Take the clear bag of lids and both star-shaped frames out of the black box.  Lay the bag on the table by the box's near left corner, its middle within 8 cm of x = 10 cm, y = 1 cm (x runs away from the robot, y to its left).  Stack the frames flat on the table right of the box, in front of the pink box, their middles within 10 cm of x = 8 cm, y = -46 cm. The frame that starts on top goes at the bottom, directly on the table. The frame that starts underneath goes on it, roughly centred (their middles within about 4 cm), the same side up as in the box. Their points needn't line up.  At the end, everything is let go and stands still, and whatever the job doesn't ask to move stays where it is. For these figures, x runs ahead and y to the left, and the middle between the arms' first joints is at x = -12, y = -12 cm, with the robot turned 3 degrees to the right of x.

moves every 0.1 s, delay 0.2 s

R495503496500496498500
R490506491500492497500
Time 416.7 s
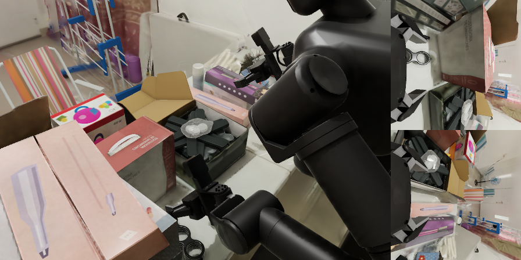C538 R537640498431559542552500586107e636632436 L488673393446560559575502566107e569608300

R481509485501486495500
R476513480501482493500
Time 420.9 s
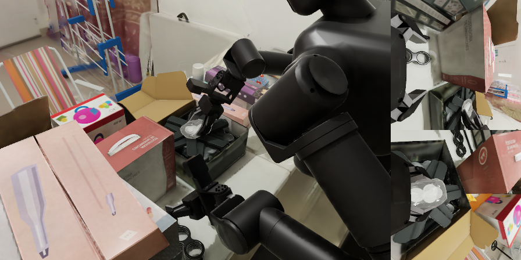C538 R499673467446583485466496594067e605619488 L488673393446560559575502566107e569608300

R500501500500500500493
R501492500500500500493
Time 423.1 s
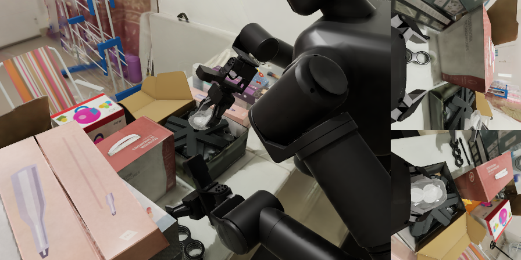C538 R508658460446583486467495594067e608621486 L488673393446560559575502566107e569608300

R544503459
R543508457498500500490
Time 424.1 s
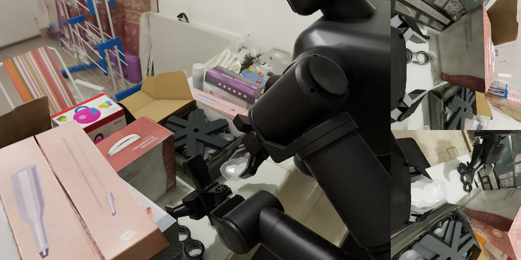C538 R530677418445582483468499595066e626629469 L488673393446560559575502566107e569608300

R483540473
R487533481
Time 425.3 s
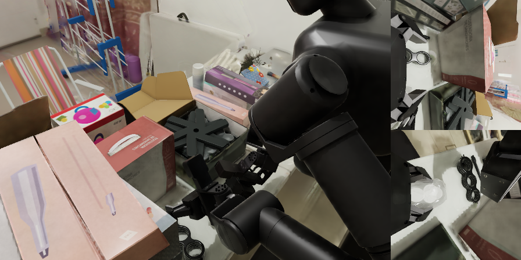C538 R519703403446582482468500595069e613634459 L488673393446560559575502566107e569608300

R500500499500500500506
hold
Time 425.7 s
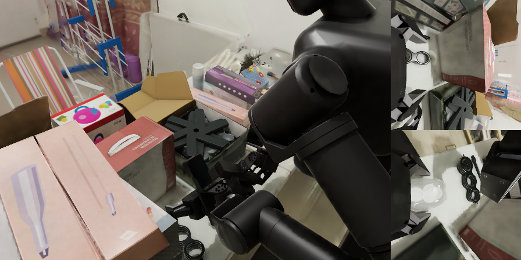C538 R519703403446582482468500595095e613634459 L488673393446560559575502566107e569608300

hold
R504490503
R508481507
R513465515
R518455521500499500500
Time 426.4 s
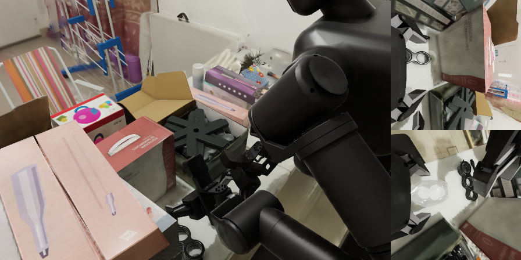C538 R524693406447583482467500594095e617633462 L488673393446560559575502566107e569608300

R512449539503498497494
R512450541504498496494
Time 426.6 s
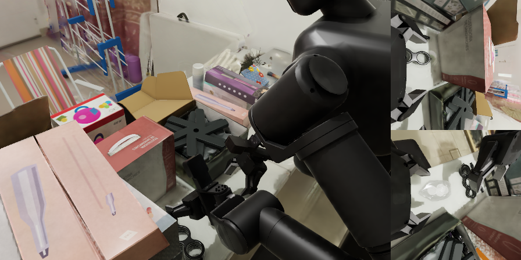C538 R528683412450585482465500594095e620632465 L488673393446560559575502566107e569608300

R505454546504498495490
R502455559506497493493e462465569
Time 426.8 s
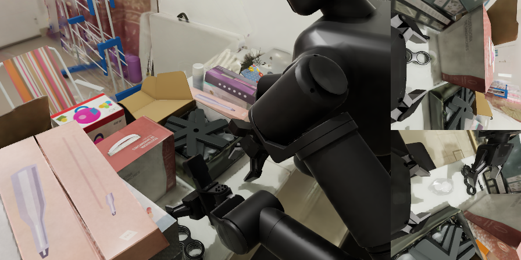C538 R532674419454587482463500593092e620631467 L488673393446560559575502566107e569608300

R492462575509495490488e453450578
R483467585510494488491e448436579
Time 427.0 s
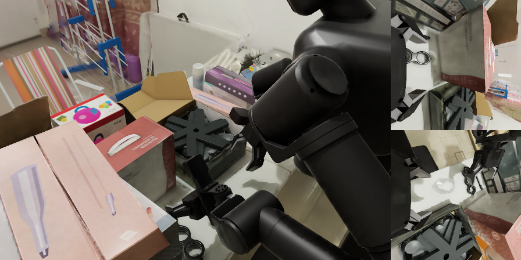C538 R534668423457588482462500592086e616629473 L488673393446560559575502566107e569608300

R471479589512495487487e446426571
R464492580513496490491
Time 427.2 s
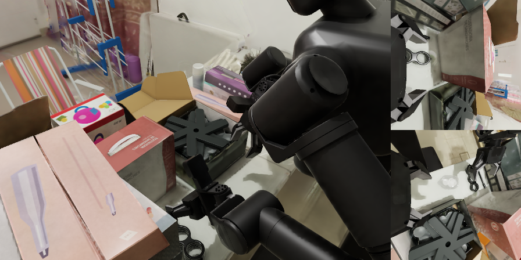C538 R534663434465592482457501590079e608620485 L488673393446560559575502566107e569608300

R470500562510495490487
R472500557509495490491e464443521
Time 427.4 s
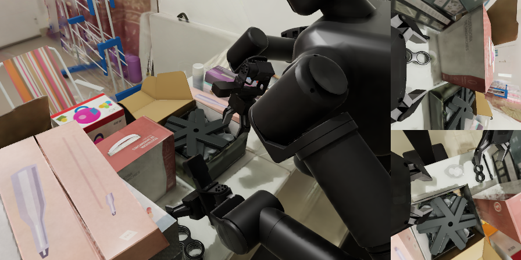C538 R528660451474596488454498589072e598607498 L488673393446560559575502566107e569608300

R479499543507496493492e473456512
R485497531505497495500
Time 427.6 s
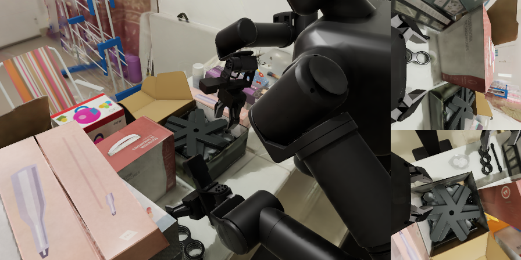C538 R523661463483598493450498587064e590596504 L488673393446560559575502566107e569608300

R494499514502498497500
R497498505
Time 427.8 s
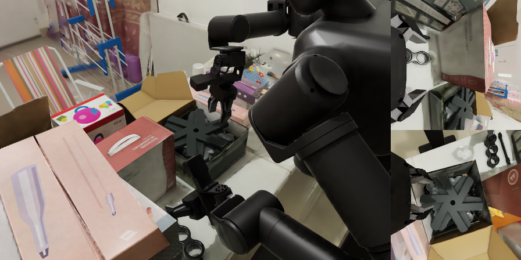C538 R519661470486599496448496586061e586588506 L488673393446560559575502566107e569608300

hold
hold
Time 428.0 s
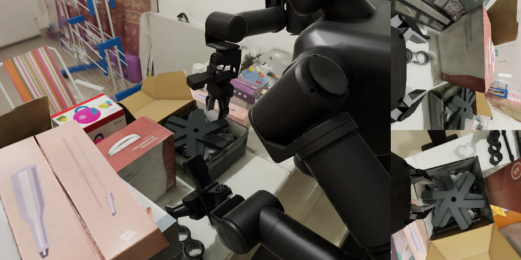C538 R518661473489599497447496585059e584586506 L488673393446560559575502566107e569608300

hold
hold
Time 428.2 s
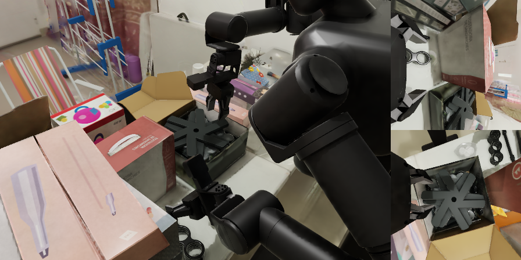C538 R518661473489599498447496585059e583586506 L488673393446560559575502566107e569608300

hold
R500506500502500498500
R500513501504501495500
R501522500505501492500
R502528501506501491500
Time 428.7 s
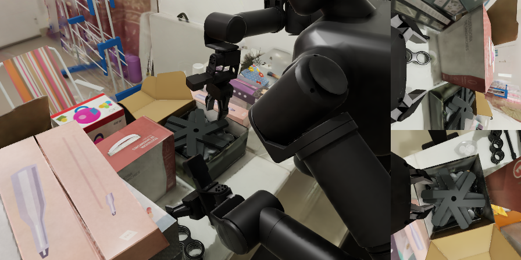C538 R517661474490599499447495585059e583586506 L488673393446560559575502566107e569608300

R501526502504500494500
R501523502501500497500e490495497
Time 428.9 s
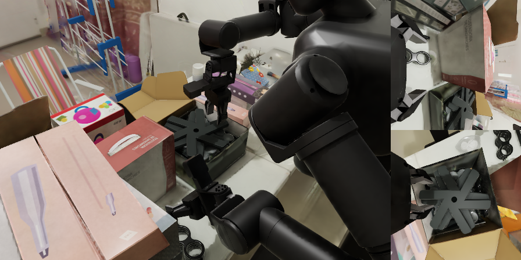C538 R517667474497600504447495585059e577587503 L488673393446560559575502566107e569608300

R501517502e494492500
R502514503
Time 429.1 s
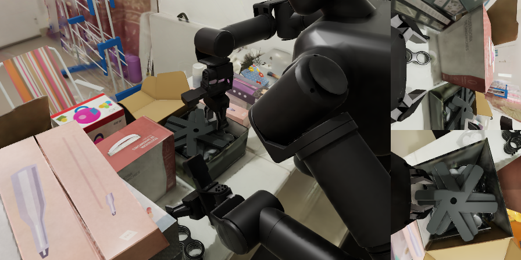C538 R517672473500600505447496585059e574587501 L488673393446560559575502566107e569608300

R501508502501500499491
R501503501501500499491
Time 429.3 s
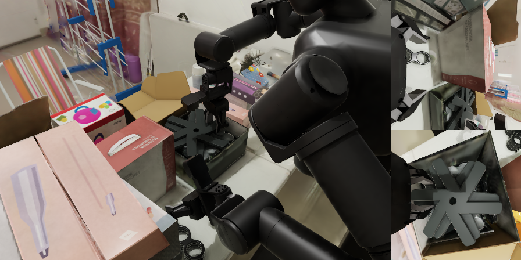C538 R518676474500600505447496585059e573586501 L488673393446560559575502566107e569608300

R501501500500500500494
hold
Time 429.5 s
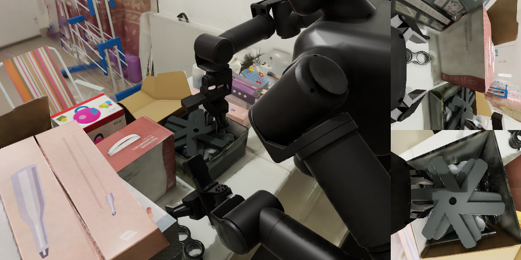C538 R517677474501600506447495585054e573586501 L488673393446560559575502566107e569608300

hold
hold
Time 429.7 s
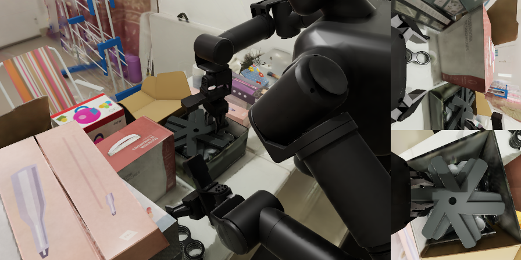C538 R517677474500600506447495585050e573586501 L488673393446560559575502566107e569608300

hold
R501500499500500500460
R501500500500500500460
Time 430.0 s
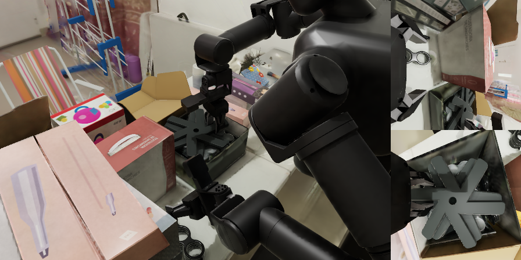C538 R518677474501600506447495585050e573586501 L488673393446560559575502566107e569608300

R500500500500500500462
R500500500500500500465
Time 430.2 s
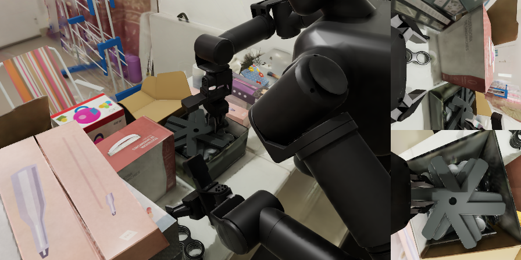C538 R518677474501600506447495585037e573586501 L488673393446560559575502566107e569608300

R500500500500500500465
R499500500500500500465
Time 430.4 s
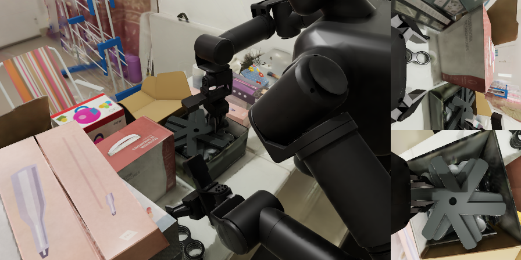C538 R518677474501600506447495585036e573586501 L488673393446560559575502566107e569608300

R499492500
R500484500
R501470500e499475508
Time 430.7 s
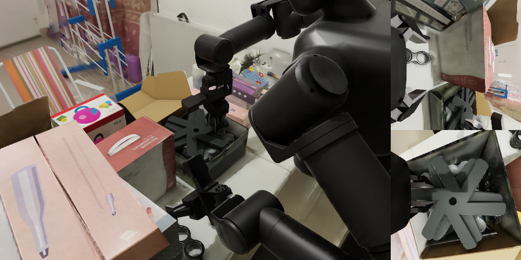C538 R518677474501600506447495585036e573586501 L488673393446560559575502566107e569608300

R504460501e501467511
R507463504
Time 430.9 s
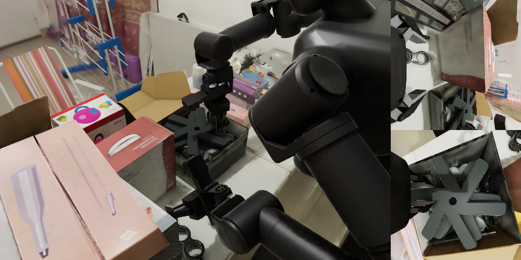C538 R519673473502600505447496585036e573583502 L488673393446560559575502566107e569608300

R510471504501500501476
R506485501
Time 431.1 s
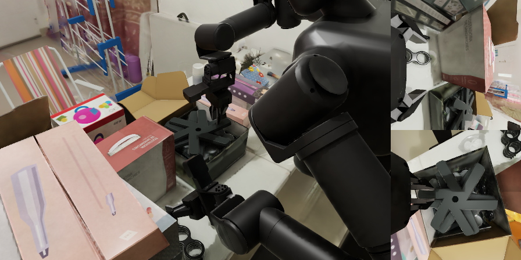C538 R520665473501600505447496585014e574578504 L488673393446560559575502566107e569608300

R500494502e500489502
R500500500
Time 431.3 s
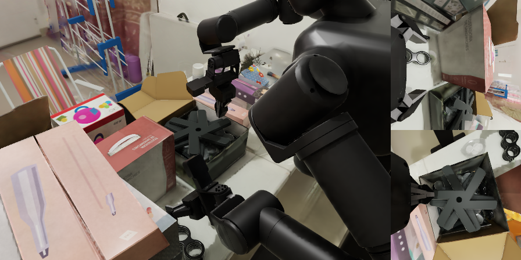C538 R522661474501600506447496585000e575575505 L488673393446560559575502566107e569608300

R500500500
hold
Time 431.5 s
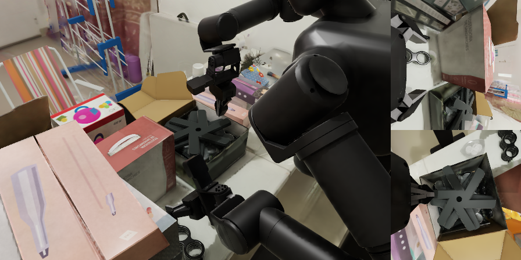C538 R522660474501600506447495585000e576574506 L488673393446560559575502566107e569608300

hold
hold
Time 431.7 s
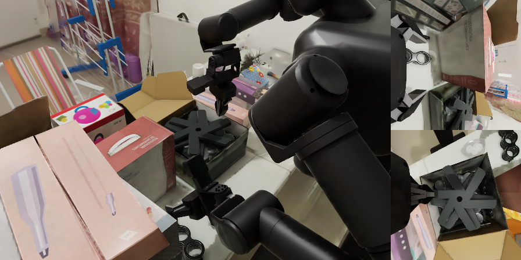C538 R523660474501600506447495585000e576573506 L488673393446560559575502566107e569608300

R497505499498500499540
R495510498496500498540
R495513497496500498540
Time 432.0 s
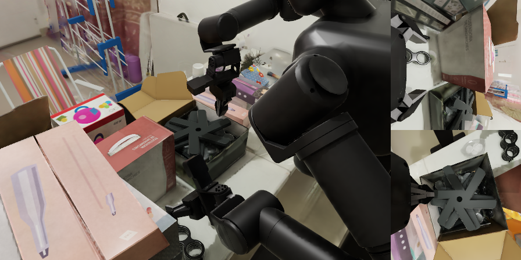C538 R522660474501600505447496585005e575573506 L488673393446560559575502566107e569608300

R495513497496500498529e491491497
R496514498497501498517e490488497
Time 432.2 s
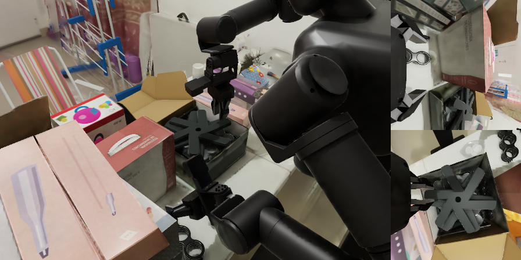C538 R521662473502600502447499585034e574574505 L488673393446560559575502566107e569608300

R496514504500500499508
R498517502
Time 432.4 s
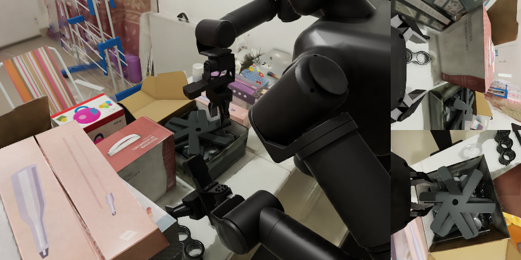C538 R520665472504600498447503585052e573573504 L488673393446560559575502566107e569608300

R501518500
R503518499e495501497
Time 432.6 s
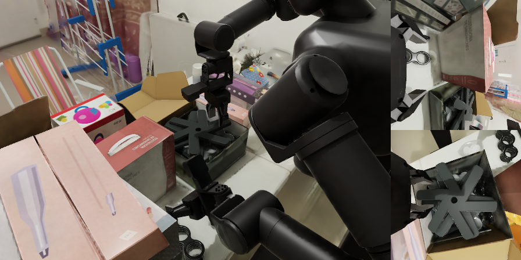C538 R519668472504600498447503585057e572572504 L488673393446560559575502566107e569608300

R502516499e494499497
R501508502500500499492
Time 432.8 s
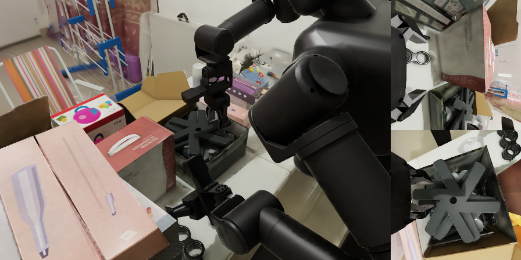C538 R519672472504600498447504585057e571574503 L488673393446560559575502566107e569608300

R500503502500500499492
R499500502500500500495
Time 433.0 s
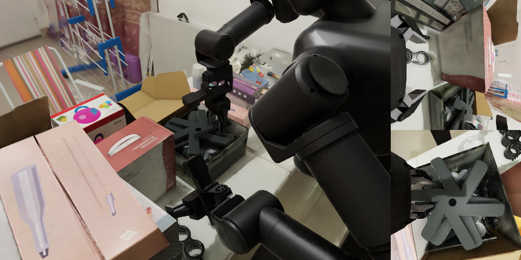C538 R520674472505600498447504585056e570573503 L488673393446560559575502566107e569608300

hold
hold
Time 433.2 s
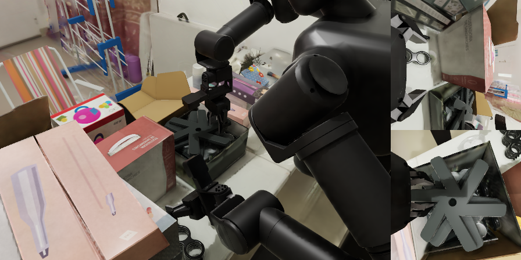C538 R520675472505600497447505585051e570573503 L488673393446560559575502566107e569608300

hold
hold
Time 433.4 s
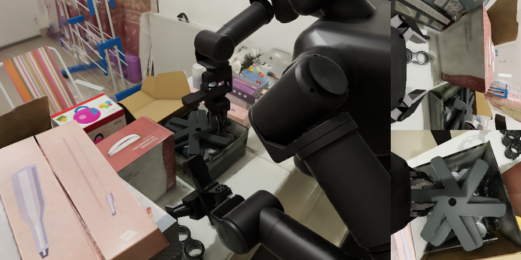C538 R520675472505600497447505585050e570573503 L488673393446560559575502566107e569608300

R500500500500500500460
R500500500500500500460
R500500500500500500462
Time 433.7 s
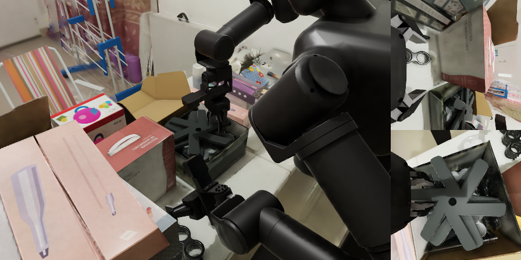C538 R520675472505600498447505585044e570573503 L488673393446560559575502566107e569608300

R500500500500500500465
R500500500500500500465
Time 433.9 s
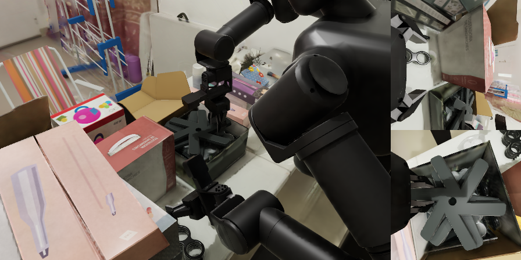C538 R520675472505600498447505585036e570573503 L488673393446560559575502566107e569608300

R500500500500500500465
R500493500
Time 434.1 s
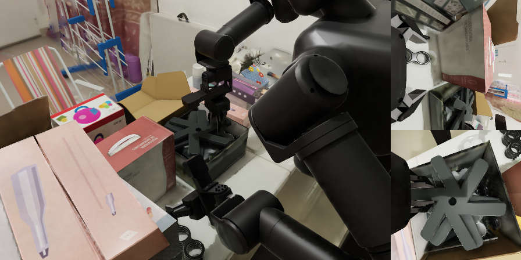C538 R520675472505600498447505585036e570573503 L488673393446560559575502566107e569608300

R500486500
R501474500
R503465500
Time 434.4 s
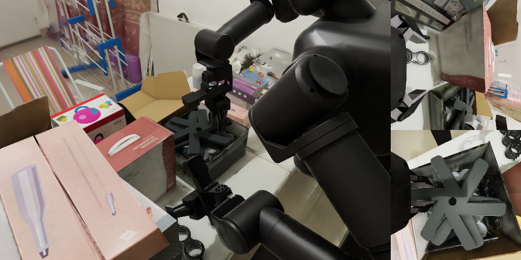C538 R520674472505600497447505585036e570573503 L488673393446560559575502566107e569608300

R506468501
R509474501
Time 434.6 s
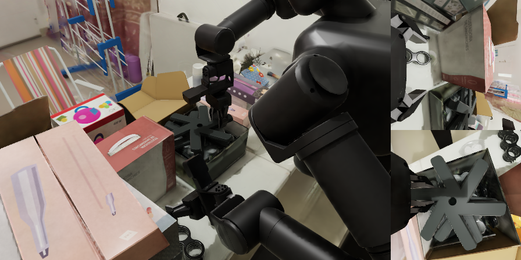C538 R521668472506600497447505585036e571570504 L488673393446560559575502566107e569608300

R506486501e505483503
R500495500e499488500
